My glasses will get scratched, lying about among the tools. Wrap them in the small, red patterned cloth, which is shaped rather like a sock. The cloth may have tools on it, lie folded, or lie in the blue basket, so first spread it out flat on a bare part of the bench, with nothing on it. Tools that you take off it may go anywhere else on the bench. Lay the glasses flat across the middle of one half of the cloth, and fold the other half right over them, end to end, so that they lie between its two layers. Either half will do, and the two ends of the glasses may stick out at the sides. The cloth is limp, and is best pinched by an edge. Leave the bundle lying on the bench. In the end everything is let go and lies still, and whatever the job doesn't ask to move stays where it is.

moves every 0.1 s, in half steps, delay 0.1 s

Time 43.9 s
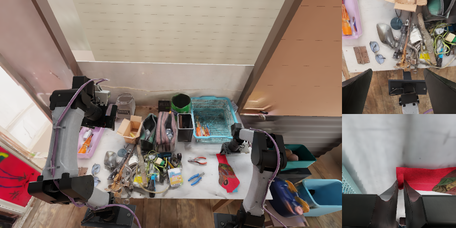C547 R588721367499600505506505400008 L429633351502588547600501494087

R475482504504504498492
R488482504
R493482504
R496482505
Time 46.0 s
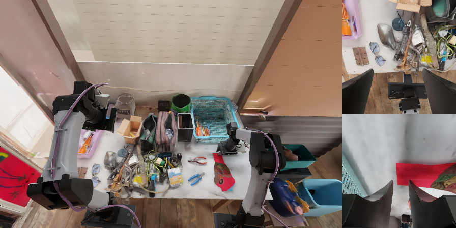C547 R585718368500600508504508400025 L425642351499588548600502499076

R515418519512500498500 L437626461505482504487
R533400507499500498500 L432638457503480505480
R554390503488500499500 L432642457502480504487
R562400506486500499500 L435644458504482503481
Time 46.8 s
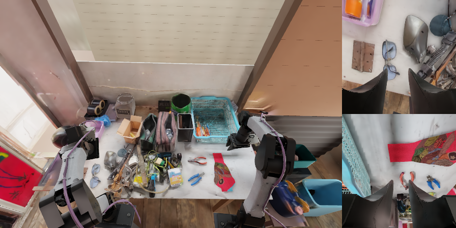C547 R593692363500600494504494400025 L400688341478582554596508527029

R520502512 L470602468496492497493
R515508512 L481578476498496496493
R515510510 L486558482498496496500
R515510510 L496536488
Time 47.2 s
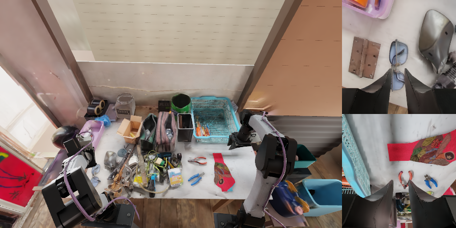C547 R594691363500600493505493400025 L394701338475582552594508533019

R515510510 L503520492
R511508508 L506512494
R507504505 L504510495
R502500504 L504510495
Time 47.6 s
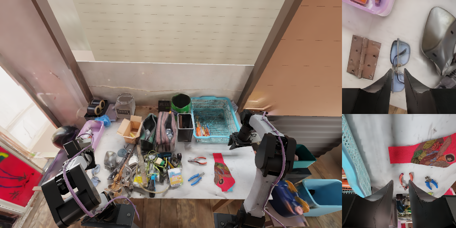C547 R596693364500600493505493400025 L394702337475582551594508533019

L506510494
L505508497
L504504498
hold
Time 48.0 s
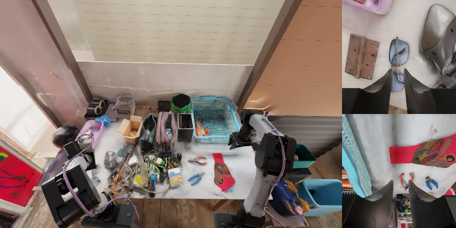C547 R596692364500600493505493400025 L394703337476582551594507532019

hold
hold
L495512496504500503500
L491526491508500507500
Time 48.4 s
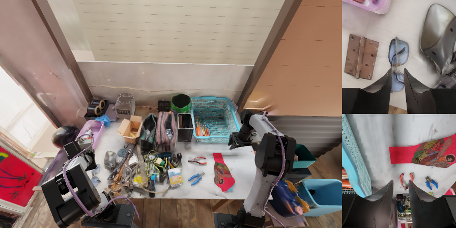C547 R596692364500600493505493400025 L394704337475581553594507533019

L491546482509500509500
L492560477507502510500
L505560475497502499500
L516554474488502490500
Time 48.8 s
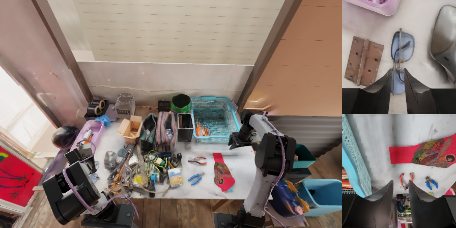C547 R596692364500600493505493400025 L392713333472578556594510534019

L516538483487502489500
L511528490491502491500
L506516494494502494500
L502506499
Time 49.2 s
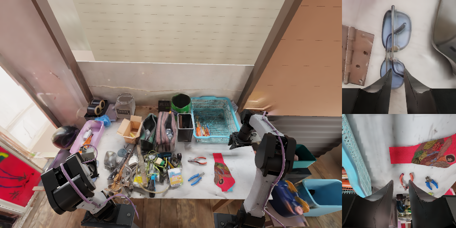C547 R596692364500600493505493400025 L394718331476582553594507532019

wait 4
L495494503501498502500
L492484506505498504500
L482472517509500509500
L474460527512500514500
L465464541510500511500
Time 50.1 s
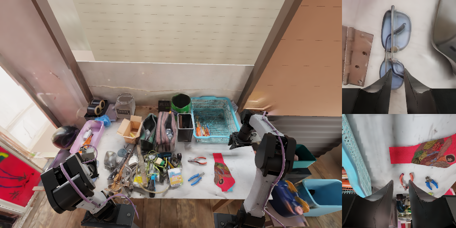C547 R596692364500600493505493400025 L394717332475581553594508532019

L457472552506502508500
L464488544502502504500
L480502526499500498500
L491506514497500499500
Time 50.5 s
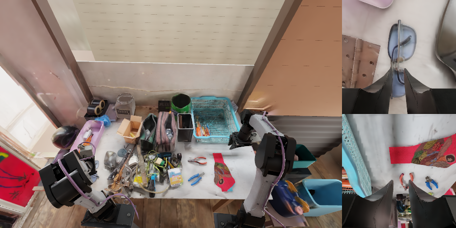C547 R596692364500600493505493400025 L391718335476582552594507532019

L491504514500500500500
L495502512
L496500509
L497500508
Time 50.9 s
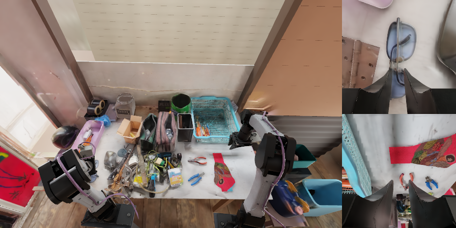C547 R596692364500600493505493400025 L390718336476582553594507532019

L497500508
L497500508
L497500508
L497500508
L497500508
L497494511501500502500
L493486513502500504500
L491486518502500504493
L489486522502500504493
L492490520
L490492519501500502500
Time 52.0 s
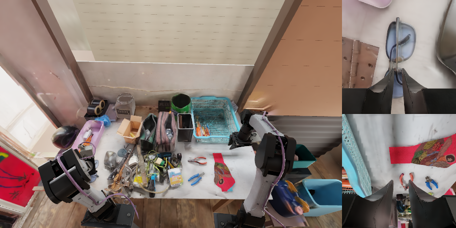C547 R596692364500600493505493400025 L390718336477582552595507532013

L491492516
L491494516
L491494514
L493494513
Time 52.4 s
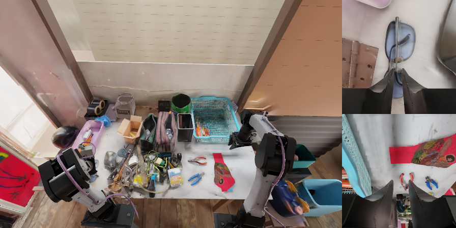C547 R596692364500600493505493400025 L390719336477582552595507532013

L493494513
L493494513
L494494514
L493494513
L495494512
L495494512
L495494512
L494494510
L495494507
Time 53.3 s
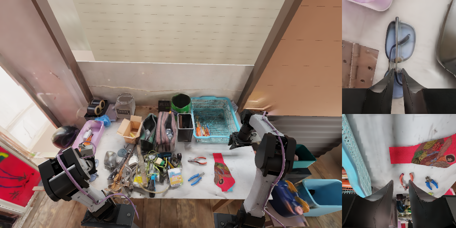C547 R596692364500600493505493400025 L390719337477582552595507531013

L496494505
L496494505
L496494505
L495494503
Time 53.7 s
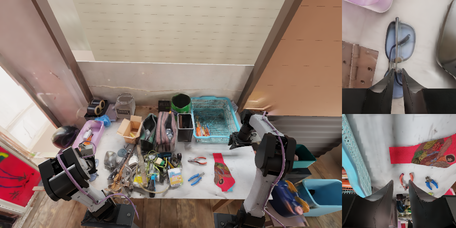C547 R596692364500600493505493400025 L390718337477582552595507532013

L496496502
hold
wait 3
L498498501500500500488
L498498501500500500488
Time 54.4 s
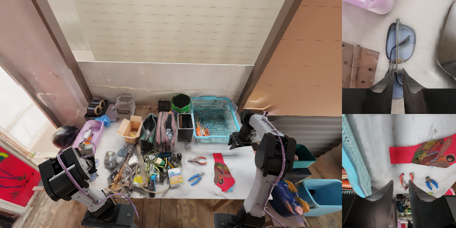C547 R596692364500600493505493400025 L389718338476581553595508532007

L501500497499500498493
L505506493496500497495
L507506492
L505506493
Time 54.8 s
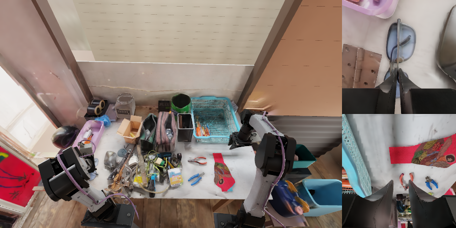C547 R596692364500600493505493400025 L389717339475581553594508532003

L505506493
L505506493
L505506493
L504506495
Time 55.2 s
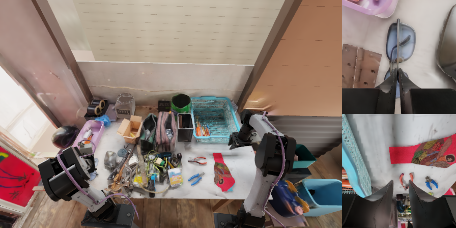C547 R596692364500600493505493400025 L389717338476582553594507532003

L504506495
L504504495
L504504495
L503504496
L503504496
L503504496
L503504496
L503504496
L503504496
L503504496
L503504496
L503504496
L503504496
L503504496
L504504498
L504504498
L503504496
L503504496
L503502496
L507490501502504504498
L509476504507508510498
L513446502508510511498
L510418506510510515498
L497382515516510517498
L488360520519506519498
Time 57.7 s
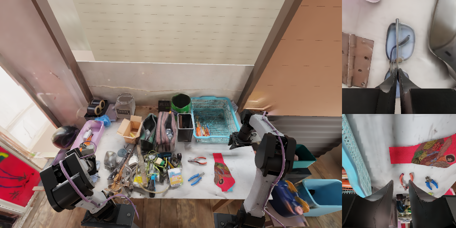C547 R596692364500600493505493400025 L395712333479584550596507529003

L494334531519506519498
L495308546523504522498
L540334554525522521498
L583374551525536518498
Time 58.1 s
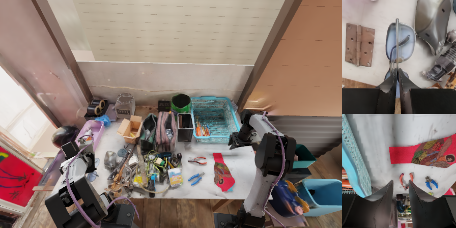C547 R596692364500600493505493400025 L401693332481584550597508523003

L623420541522546511498
L637438536521548509498
L645454530519546506498
L648468519514542501498
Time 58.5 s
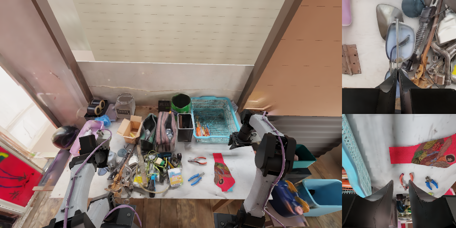C547 R596692364500600493505493400025 L426686336497581558599511489003

L648478515512538498498
L649480512512536496498
L651482513512536496498
L653482516512536493498
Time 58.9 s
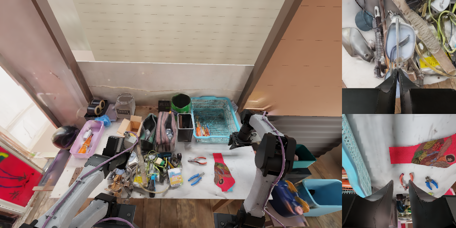C547 R596692364500600493505493400025 L453686334515582555590511458003

L657478519514536493498
L662470521515538490498
L674458526517540484498
L681458526517542482498
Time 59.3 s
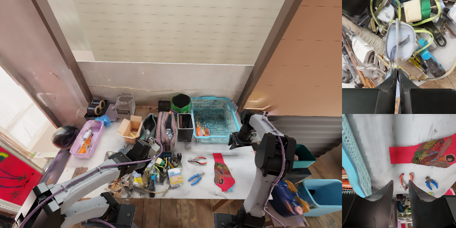C547 R596692364500600493505493400025 L477692332527585546575512435003

L684464518513544482498
L685468513511546483498
L692468507510550481498
L696470503509554479498
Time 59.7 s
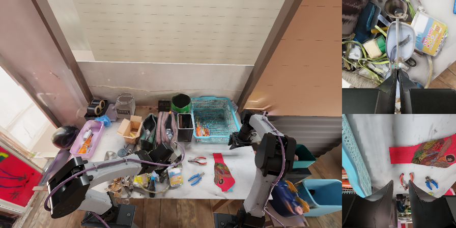C547 R596692364500600493505493400025 L503695332537584538558512419003

L699470499508556480498
L702470497505558479498
L706468495505560479498
L707468493506562477498
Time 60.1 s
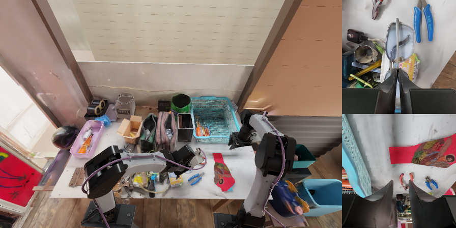C547 R596692364500600493505493400025 L529699331547585525534509406003

L704472487504560478498
L699478483503558480498
L695486483503542480498
L692488482505528479498
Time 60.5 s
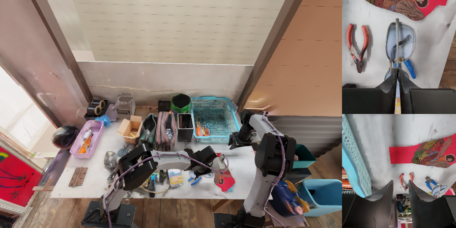C547 R596692364500600493505493400025 L557705329553584511508507401003

L672488484505516479498
L655484486505508479498
L622484492503504480498
L599484500504500482498
